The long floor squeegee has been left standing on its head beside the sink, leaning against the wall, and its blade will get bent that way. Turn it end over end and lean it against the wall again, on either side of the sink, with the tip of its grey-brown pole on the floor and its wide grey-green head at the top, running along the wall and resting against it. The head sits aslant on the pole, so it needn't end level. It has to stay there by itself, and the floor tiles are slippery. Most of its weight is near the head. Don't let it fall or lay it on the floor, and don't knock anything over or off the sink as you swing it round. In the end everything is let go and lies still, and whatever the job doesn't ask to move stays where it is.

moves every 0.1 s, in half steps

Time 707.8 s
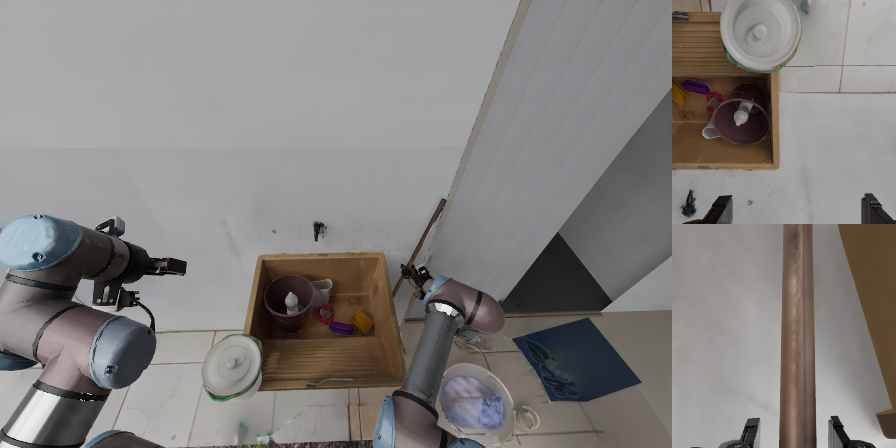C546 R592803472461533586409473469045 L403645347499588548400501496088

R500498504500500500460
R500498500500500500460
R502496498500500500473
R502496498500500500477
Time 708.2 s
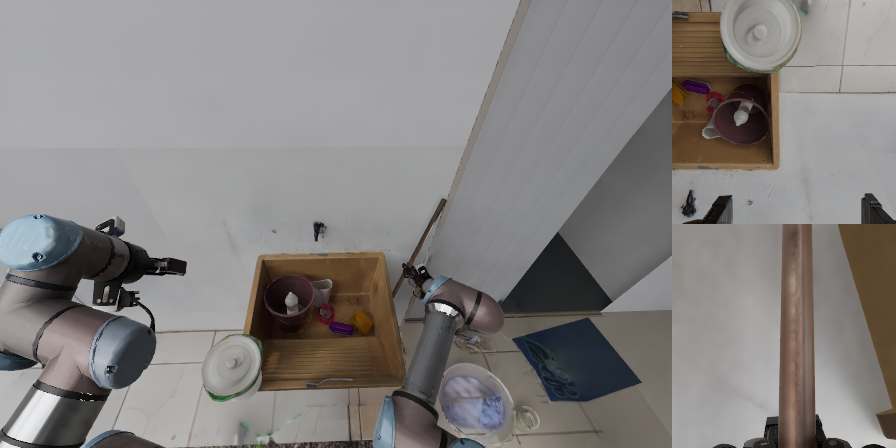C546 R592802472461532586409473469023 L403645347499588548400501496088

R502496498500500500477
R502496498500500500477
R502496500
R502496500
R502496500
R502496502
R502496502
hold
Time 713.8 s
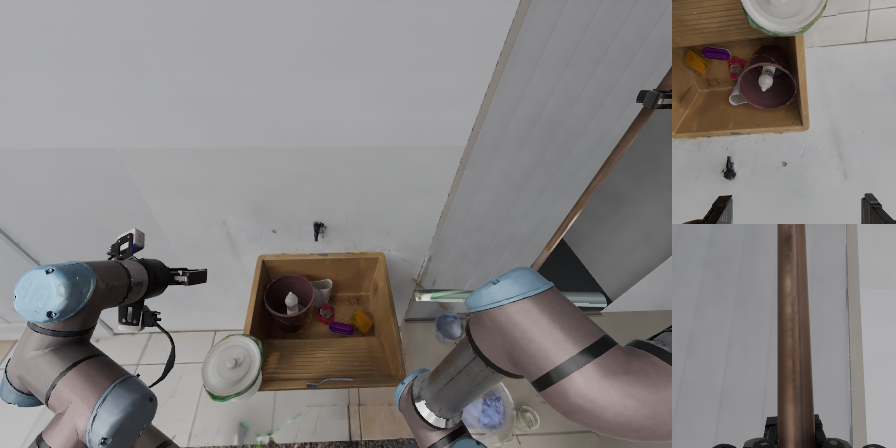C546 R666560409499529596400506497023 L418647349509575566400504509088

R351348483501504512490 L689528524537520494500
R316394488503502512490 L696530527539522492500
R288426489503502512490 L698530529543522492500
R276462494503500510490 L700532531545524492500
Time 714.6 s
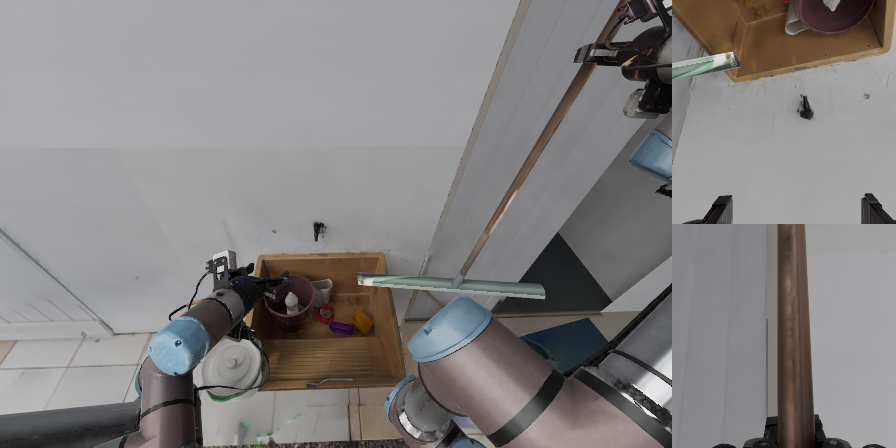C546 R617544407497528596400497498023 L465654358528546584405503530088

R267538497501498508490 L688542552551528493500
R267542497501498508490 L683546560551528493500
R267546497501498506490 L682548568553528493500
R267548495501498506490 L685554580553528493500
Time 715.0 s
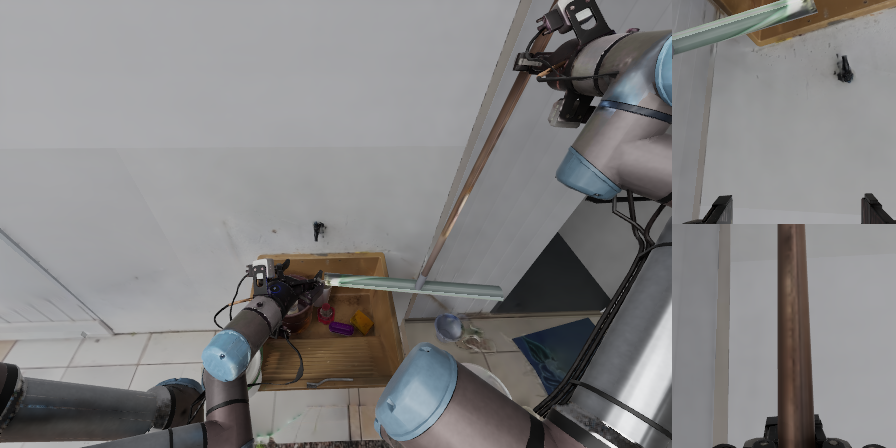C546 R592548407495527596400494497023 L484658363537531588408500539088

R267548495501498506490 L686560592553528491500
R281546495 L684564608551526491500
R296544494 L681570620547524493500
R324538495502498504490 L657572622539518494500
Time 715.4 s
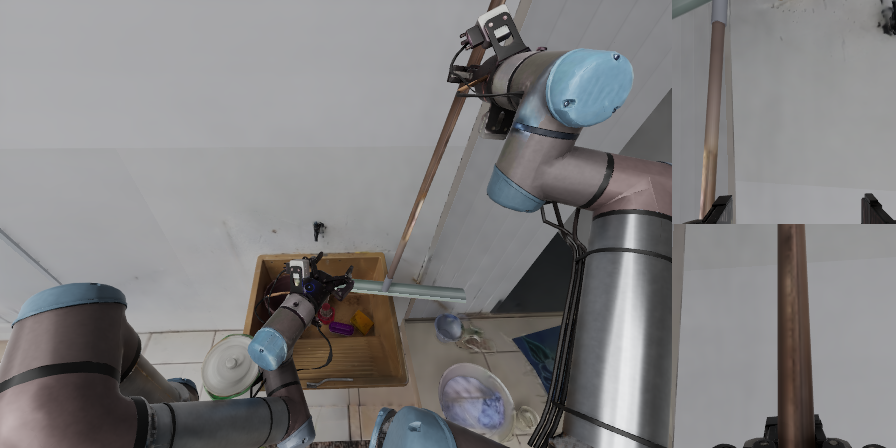C546 R562554406494526596400492496023 L507664375548511587413494549088

R346534497 L627568617528512497500
R378528498 L593558597516508498500
R401524500 L568546581510504499500
R434520502 L543532556
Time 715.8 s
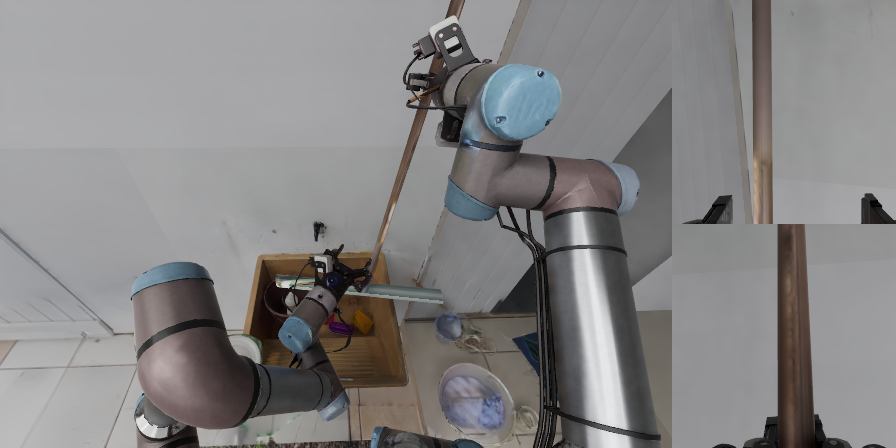C546 R546557406493526596401491495023 L520671387551502586415490551088

R460514502 L527520537
R478510504 L514510519
R490508503 L507506511
R496506504 L504502504
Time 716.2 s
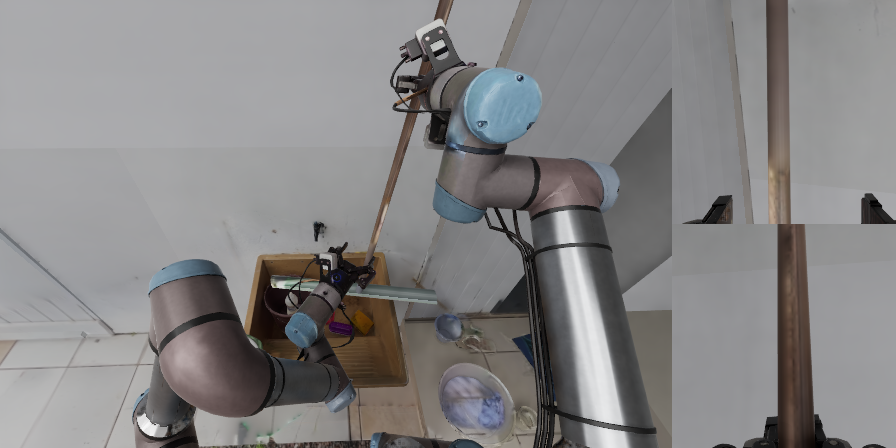C546 R542558405493526596401491495023 L523673391552502586415490551088

R498506504
R500506504
R500504504
R502502502
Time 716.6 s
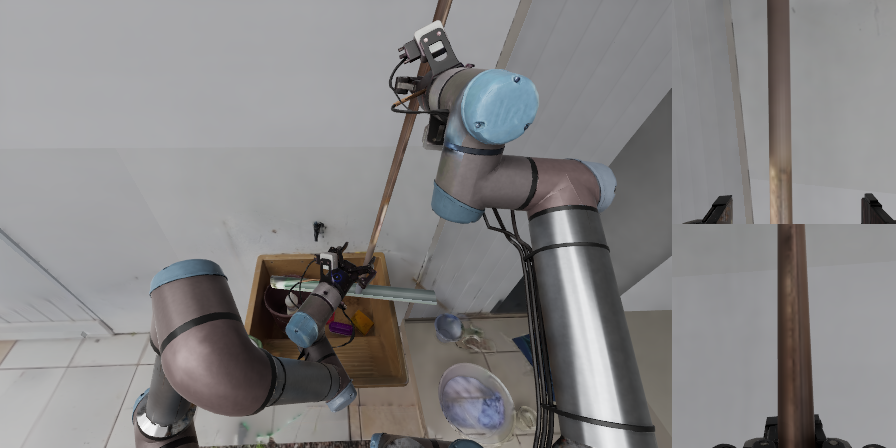C546 R542558406493526596401491495023 L523673391552502586415490551088

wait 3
L520502522
L544502542498500498500
L562504566498500496486
L572504583498500496486
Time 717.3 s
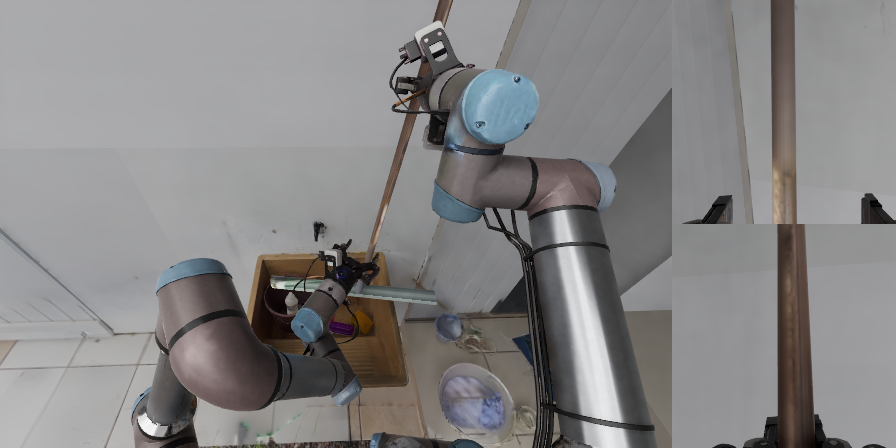C546 R542558406493526596401491495023 L527673395552501586415490552088

L568504585498500496472
L562504584498500498472
L549504571500500498472
L538504560500500500476
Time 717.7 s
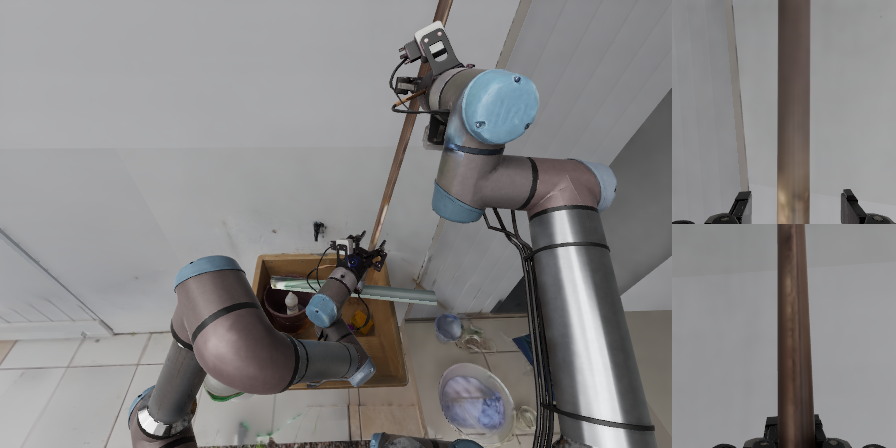C546 R542558406493526596401491495023 L535673405552501586415492552062

L526502541500500500460
L516502526500500500460
L509500513500500500460
L503500506500500500460
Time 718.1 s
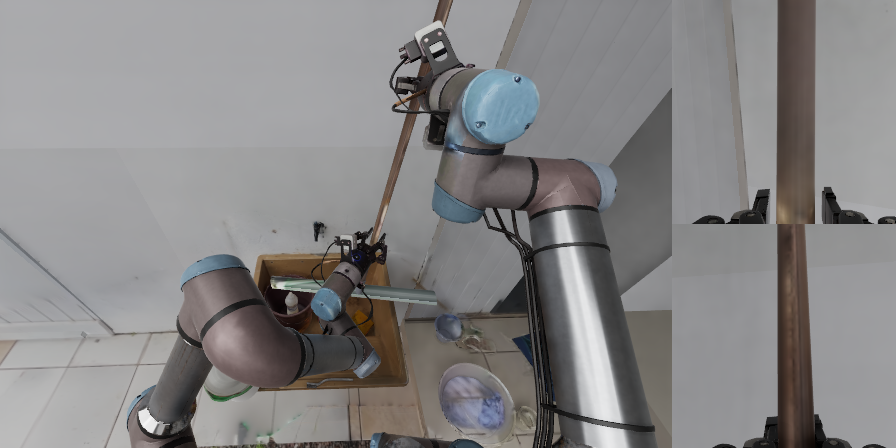C546 R542558406493526596401491495023 L537673409552501586415492552032

L502500502500500500461
L500500500500500500476
L498500500500500500477
L498500500500500500477
L498500500500500500477
hold
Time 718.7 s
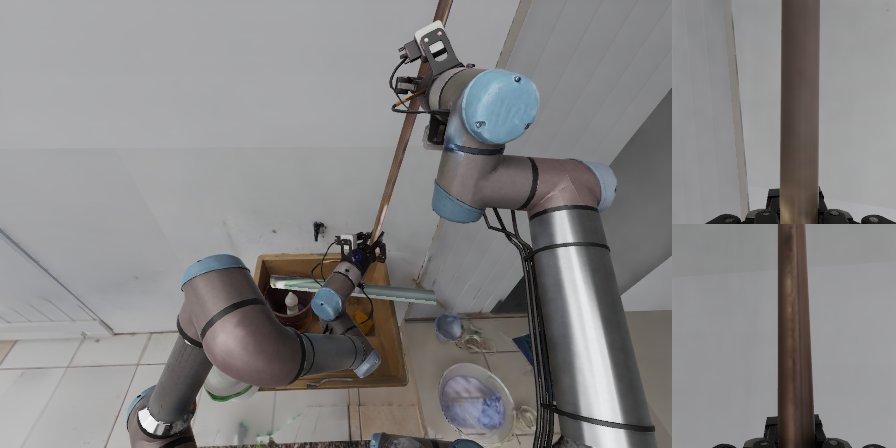C546 R542558406493526596401491495023 L537673409552501586415492552023

R500500500500500500534
R500500500500500500534
R500500500500500500534
R500500500500500500534
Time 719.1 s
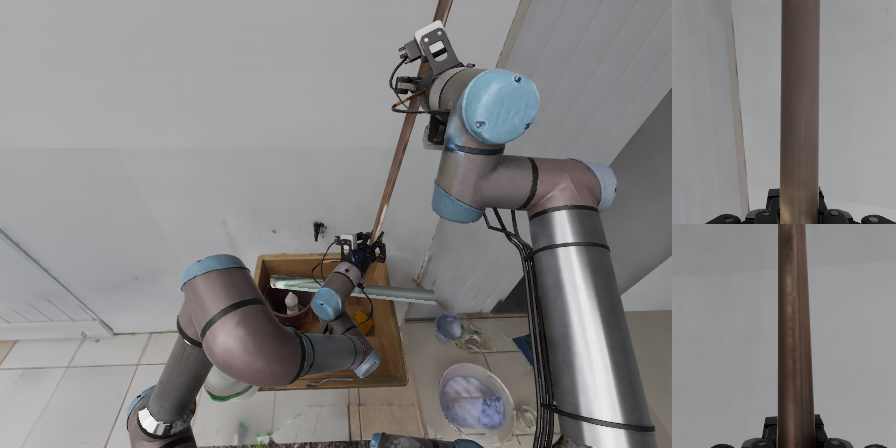C546 R542558406493526596401491495033 L537673409552501586415492552023

R500502500500500500531
R500504502500500500516
hold
hold
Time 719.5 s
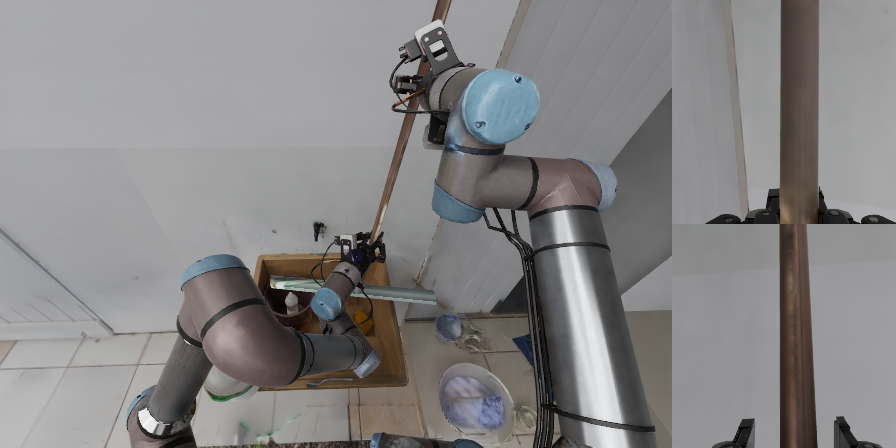C546 R542558406493525596401491495057 L537674409552501586415492552023

R500504502
hold
hold
hold
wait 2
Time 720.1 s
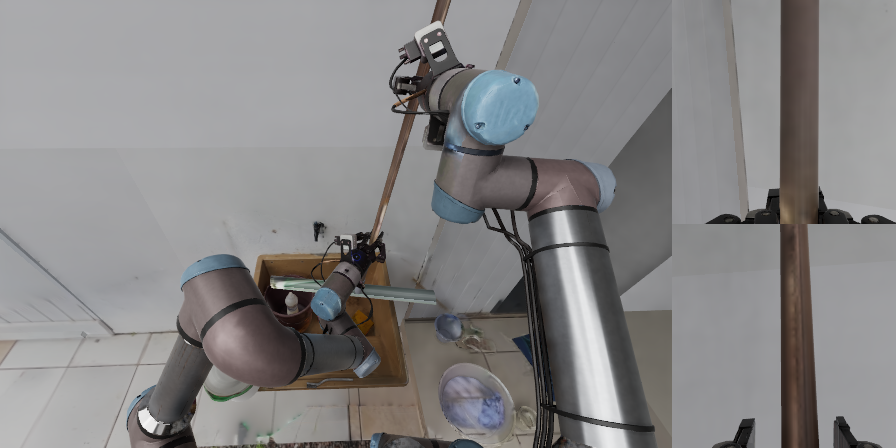C546 R542558406493526596401491495057 L537674409552501586415492552023

R502496476500500500531
R505490452500500500531
R507494406498496500531
R511498366498492498531
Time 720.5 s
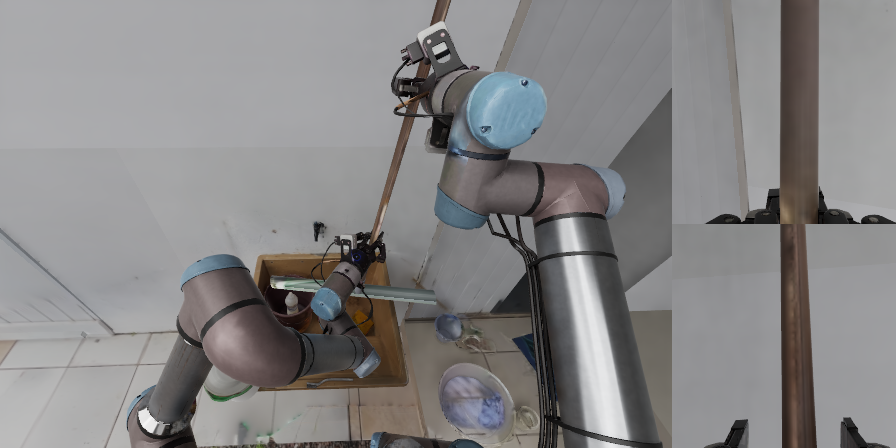C546 R543558401492526596401491495072 L537673409552501586415492552023

R512516354494482495522 L490484501
R510532354493472493508 L480468500500498500490
R508548372489462491500 L456438502500496500490
R504560392489456489500 L435414504
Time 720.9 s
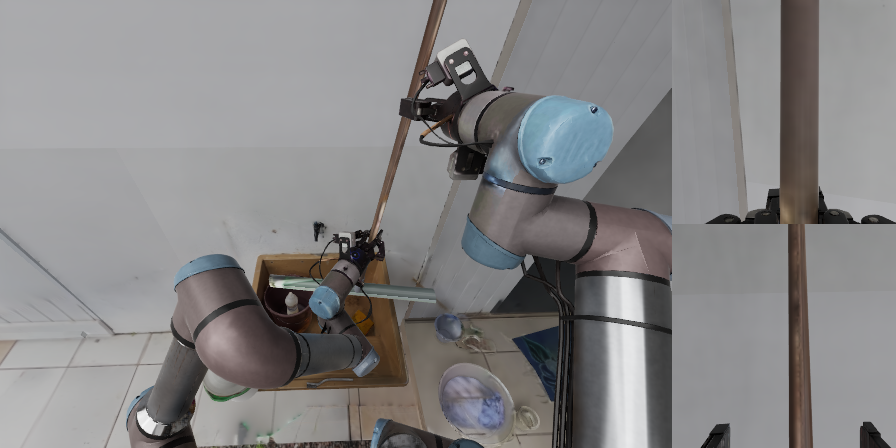C546 R544561384483530594401493485087 L535670409551501586414492551023

R503568410489454489500 L403382505498492498490
R501572424489452489500 L377360504499492494490
R500578434489452489500 L351348506495490485490
R500582442489452489500 L331344504494490475490
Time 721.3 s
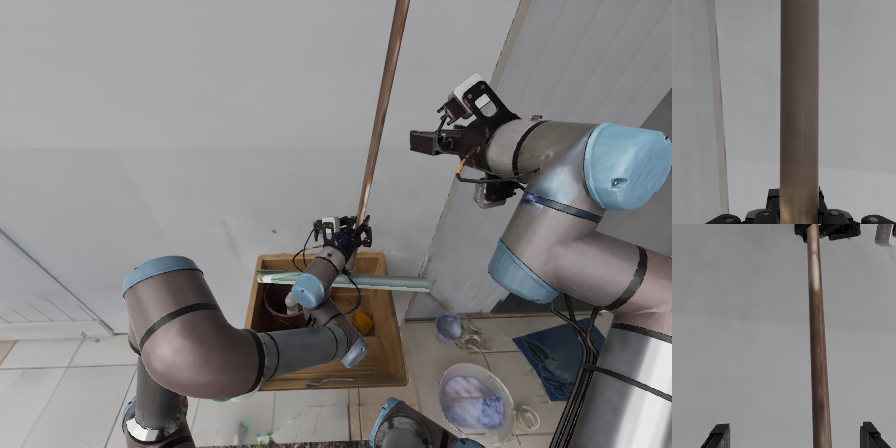C546 R545571374467537587406497466087 L522654409549500587413495548023

R501592448489452489500 L315350504493488465490
R501598452489452489500 L305358503494488457490
R502616456489452489500 L295370502495488451490
R502630458489452489500 L287382501495488447490
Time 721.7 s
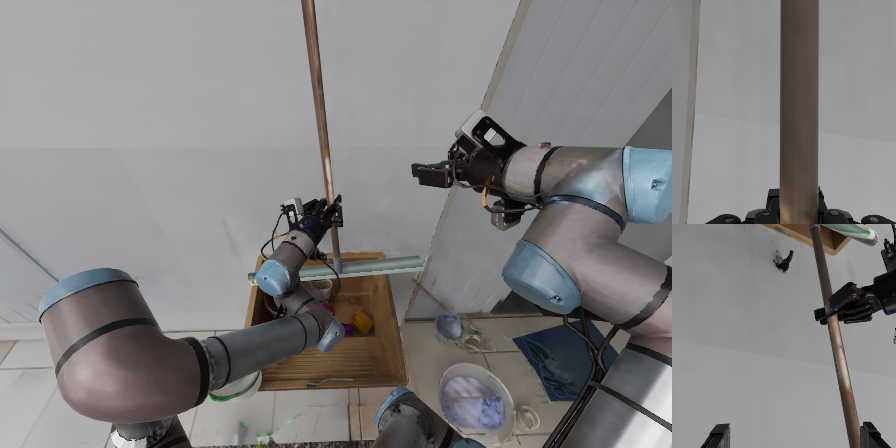C546 R545584369453544576415499448087 L499636410544494590411511544023

R502650462491454491500 L279396503493488445490
R501666466491458491500 L273406502494488441490
R503666474492466495500 L269420502494490437490
R504658480494476495500 L265432503496490433490
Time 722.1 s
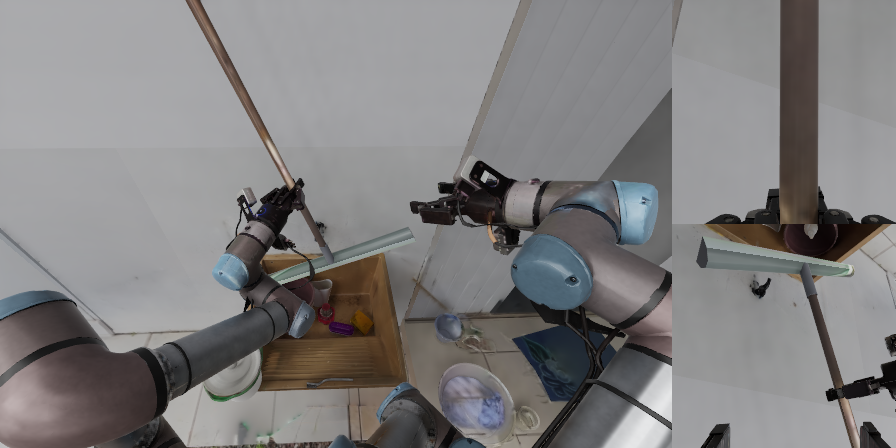C546 R546602365442549565425500433087 L472624410537487592414533539023

R503632486496484498500 L261446503497490429490
R501610490498490498500 L259456503497492425490
R501574494 L260470505497492423490
R500546496 L262482505498494421490
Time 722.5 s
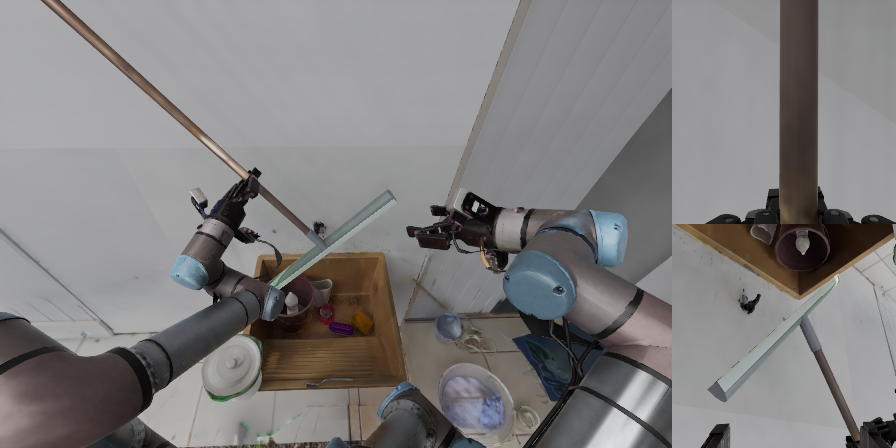C546 R546616363439550561429499430087 L443618411528478593427558536023

R500524498 L266496505498496419490
R502512498 L270506508498498419490
R502506500 L272516508500498420490
L276526510500500420490
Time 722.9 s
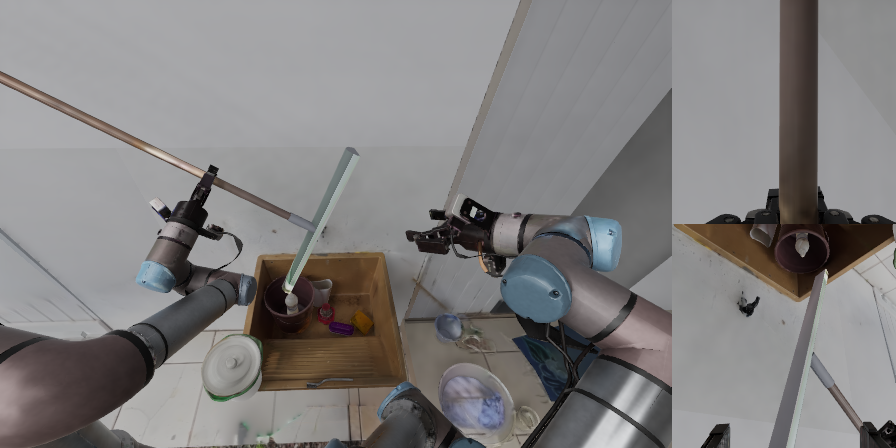C546 R546618363439550561429499429087 L416618412518471594450580534023

L276538512498500419490
L278546513498500419490
L276558514496500419490
L276568514496500419490
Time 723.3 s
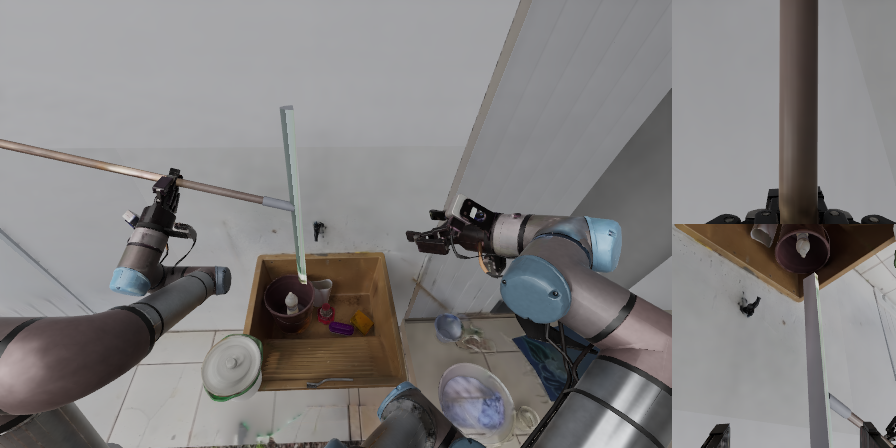C546 R546619363439550561429500429087 L389623413507467594480592533023

L279578517496500419490
L283586517496498419490
L293594520496498419490
L301600521496498419490
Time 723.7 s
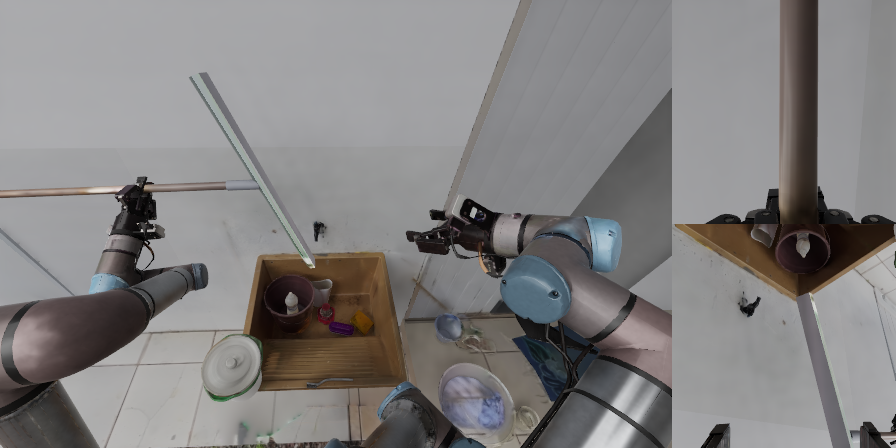C546 R546619363439550561429500429087 L364632416496469595511594532023

L311606520496498419490
L321612521496498417490
L331618522494496417490
L339622525494496417490
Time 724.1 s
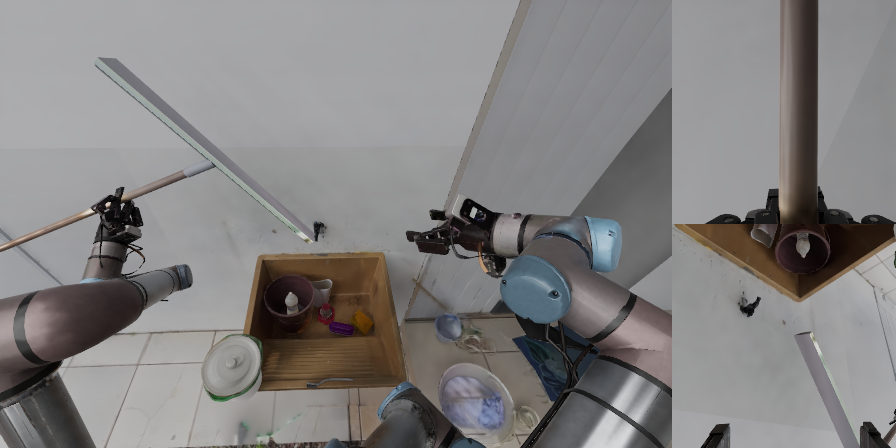C546 R546619363439550561429500429087 L345643418487473595538587530023

L345630527494496419490
L351636528494496419490
L356646530494494419490
L360656531494494419490
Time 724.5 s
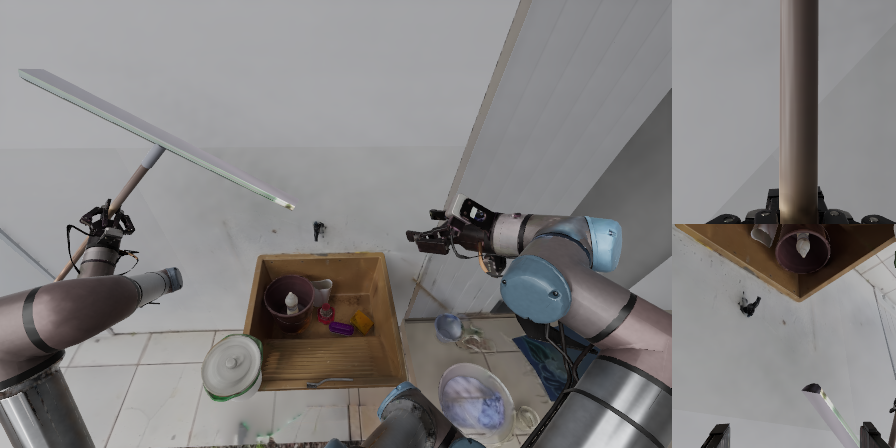C546 R546619363439550561429500429087 L325660422477482596568568529023

L366672535492494419490
L372686538492492419490
L383702543491492425490
L393714546491492431490
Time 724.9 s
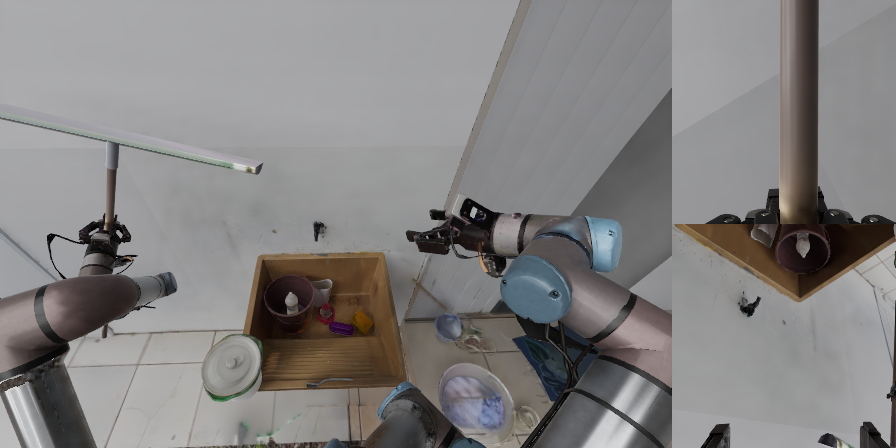C546 R546619363439550561429500429087 L310681426470494595586543529023

L411724550490492437490
L425732553491494443490
L446738557491494449490
L462740559493494453490
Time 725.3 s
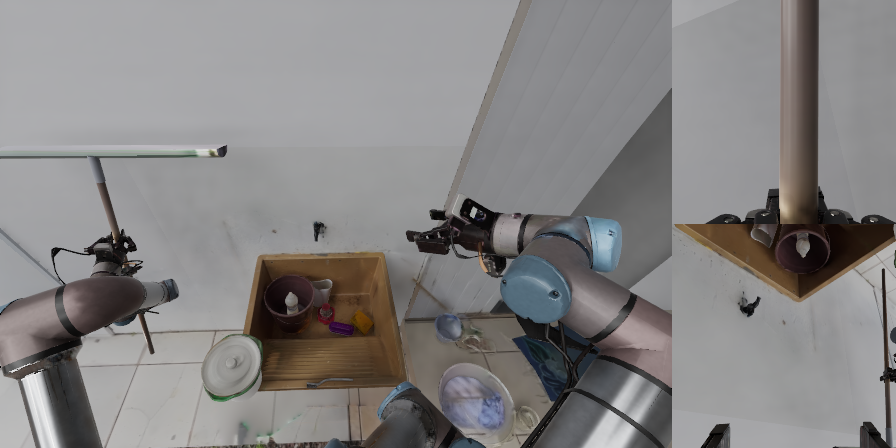C546 R546619363439550561429500429087 L300707433468505595593522530023

L484742561492494457490
L502742562492494463490
L522740566493494469490
L536740566494496475490
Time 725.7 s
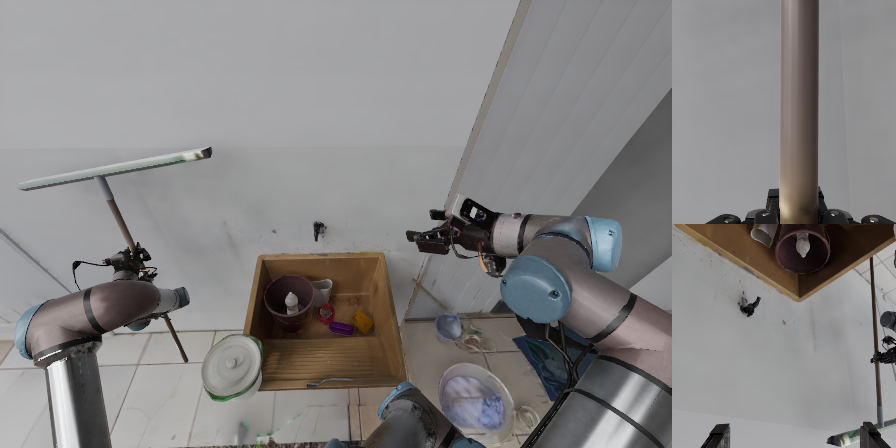C546 R546619363439550561429500429087 L300735441467513594594508532023

L544724563496496482490
L549708559495498487490
L545678551497498492490
L542656544
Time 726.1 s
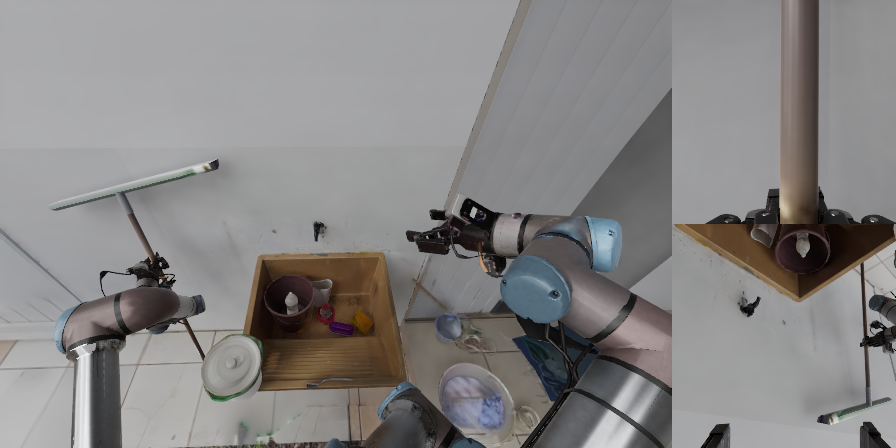C546 R546619363439550561429500429087 L305760448467517593594503533023

L535624536
L528600527
L520570518
L511546509
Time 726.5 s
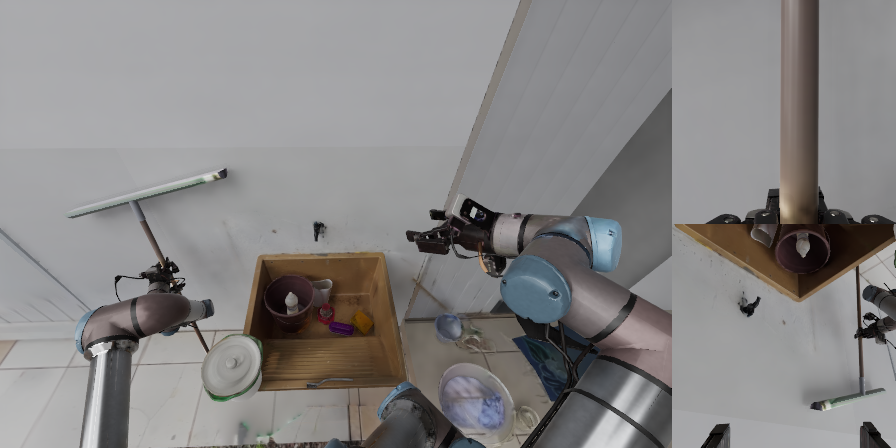C546 R546619363439550561429500429087 L309772452467517593594502533023

L506528505
L504518502
L502512500
L500508500
